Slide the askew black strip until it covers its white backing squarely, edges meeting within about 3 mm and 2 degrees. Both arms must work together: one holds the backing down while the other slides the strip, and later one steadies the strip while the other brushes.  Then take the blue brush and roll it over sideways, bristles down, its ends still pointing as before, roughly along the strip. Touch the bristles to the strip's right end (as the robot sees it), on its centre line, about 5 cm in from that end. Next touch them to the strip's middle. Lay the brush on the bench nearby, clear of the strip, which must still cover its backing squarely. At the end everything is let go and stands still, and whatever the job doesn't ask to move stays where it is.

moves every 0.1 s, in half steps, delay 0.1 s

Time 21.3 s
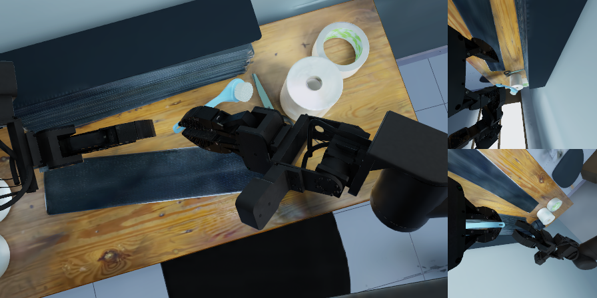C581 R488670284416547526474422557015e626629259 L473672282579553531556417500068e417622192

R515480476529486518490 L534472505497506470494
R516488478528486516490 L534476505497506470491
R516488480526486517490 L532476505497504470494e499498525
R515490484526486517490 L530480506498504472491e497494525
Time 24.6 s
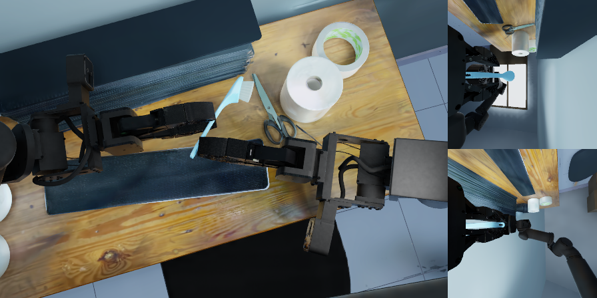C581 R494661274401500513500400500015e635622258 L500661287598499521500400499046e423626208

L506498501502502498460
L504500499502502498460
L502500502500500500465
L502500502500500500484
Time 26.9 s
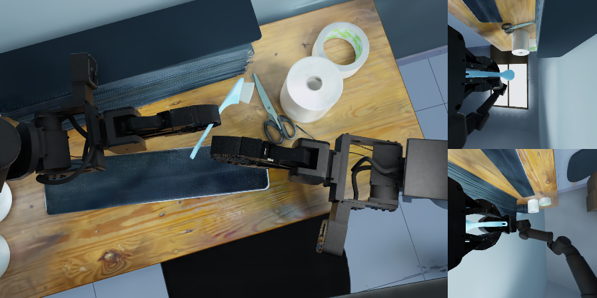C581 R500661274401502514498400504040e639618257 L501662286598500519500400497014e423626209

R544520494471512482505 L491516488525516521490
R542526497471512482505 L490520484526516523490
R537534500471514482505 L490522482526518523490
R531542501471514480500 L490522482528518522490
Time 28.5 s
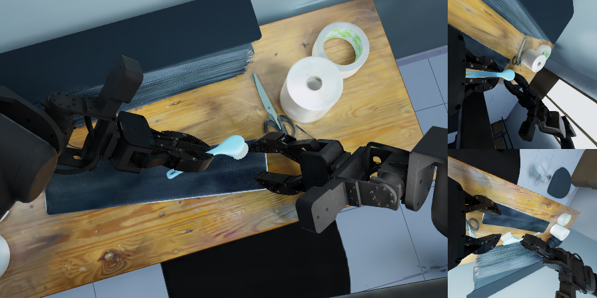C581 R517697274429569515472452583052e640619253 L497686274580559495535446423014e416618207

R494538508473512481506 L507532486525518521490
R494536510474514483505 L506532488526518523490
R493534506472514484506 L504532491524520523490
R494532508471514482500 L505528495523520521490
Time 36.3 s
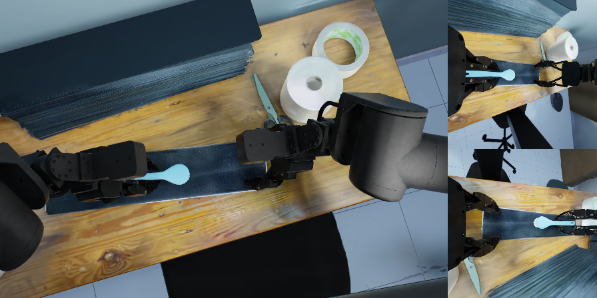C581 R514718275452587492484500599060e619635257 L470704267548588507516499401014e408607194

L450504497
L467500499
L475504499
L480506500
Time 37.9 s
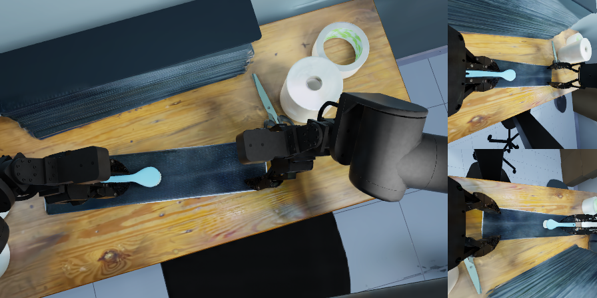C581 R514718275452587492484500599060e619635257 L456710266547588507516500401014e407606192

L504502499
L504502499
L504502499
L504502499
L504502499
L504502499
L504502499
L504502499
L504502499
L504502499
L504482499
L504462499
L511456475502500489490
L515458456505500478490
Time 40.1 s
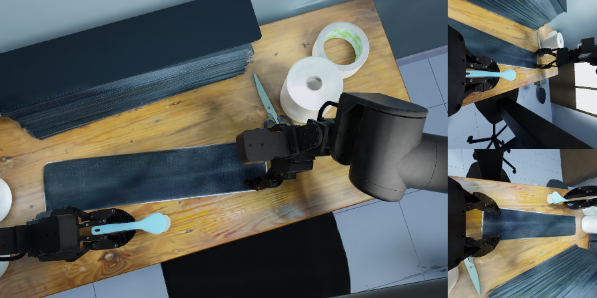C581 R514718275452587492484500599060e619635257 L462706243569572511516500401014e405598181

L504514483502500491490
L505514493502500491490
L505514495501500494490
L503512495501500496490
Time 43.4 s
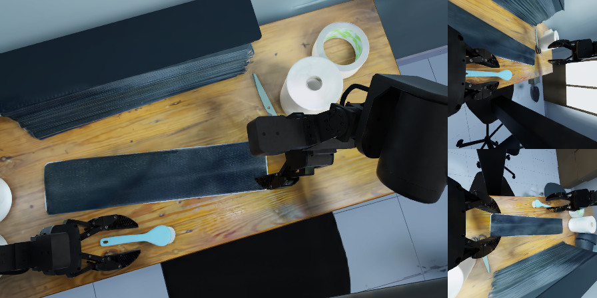C581 R518695275453588492484501599067e623630261 L463708238575565511516499401040e407602180

R513464505500500502519 L492430500
R510478506500500502513 L494456499
R505484505500500502519 L491458498500500500525
R507486503500500500516 L489450496500500498525
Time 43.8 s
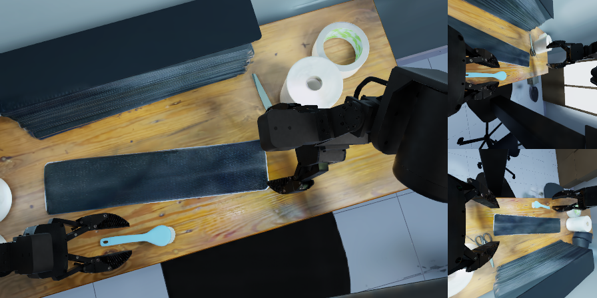C581 R521691276452588492485501599091e625628261 L462696238575565512516500401043e404592177

R505484505502500500512 L485454497500500500519
R503488503502500502505 L487464499500500500531
R499490504 L487468497500500500526
R498494502 L487472497500500500518
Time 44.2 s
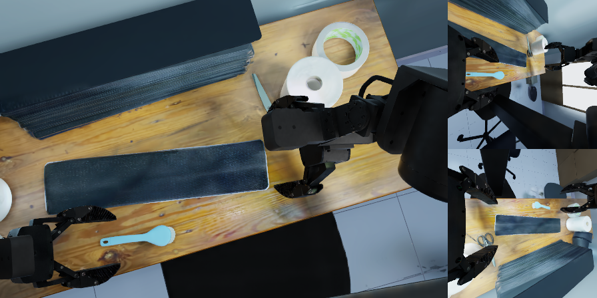C581 R522689276453588492485501599105e626628261 L460688238575565512516499401076e403585176

R498494502 L489478498500500500507
R498494502 L492482500
R498492502 L496490499
R498494502 L496492499500500500517
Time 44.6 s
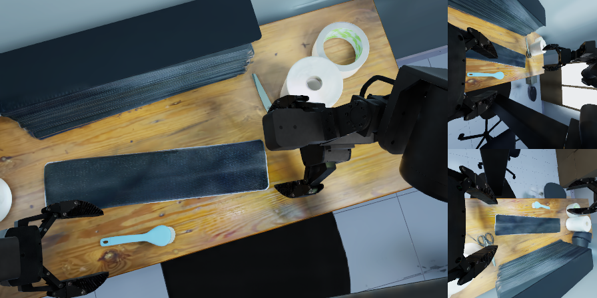C581 R522689276452588492485500599105e627628261 L458684238575565512516499401089e403581175

L493490497500500500517
L491488498500500500513
L494490499500500500506
L494490499
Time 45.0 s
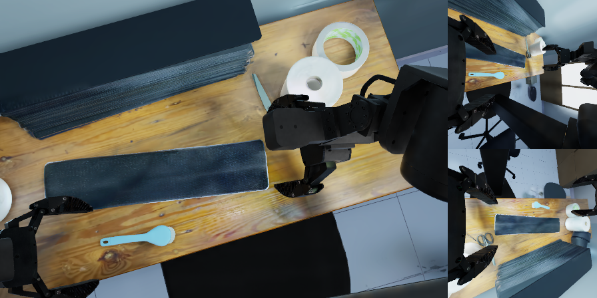C581 R522688276452588493485500599105e627627261 L456682237575565512517499401105e403580174

L496492499
L498494498
L500496500
hold
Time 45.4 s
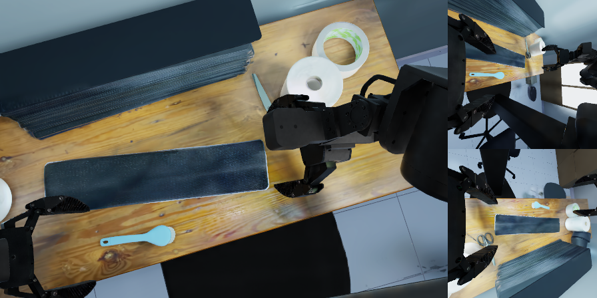C581 R522688276452588492485500599105e627627261 L456681237575565512517499401106e403579174

hold
hold
hold
hold
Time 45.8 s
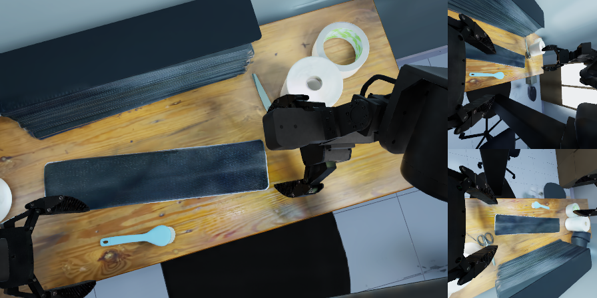C581 R522688276452587492485500599105e627627261 L456681237575565512516499401106e403578174

hold
hold
hold
hold
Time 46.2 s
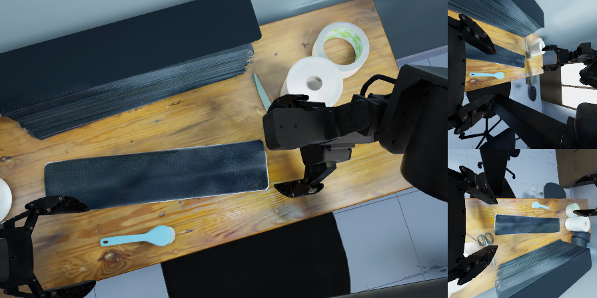C581 R522688276452587492485500599105e627627261 L456681237575565512516499401106e403578174

hold
hold
hold
hold
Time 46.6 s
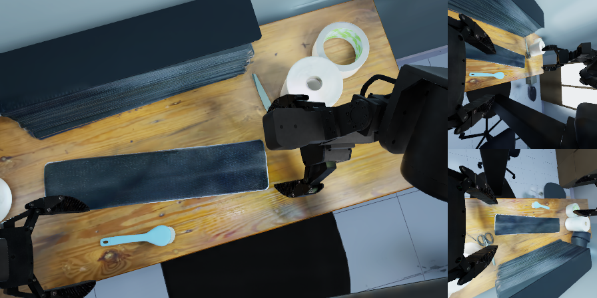C581 R522688276452587492485500599105e627627261 L456681237575565512516499401106e403578174

done
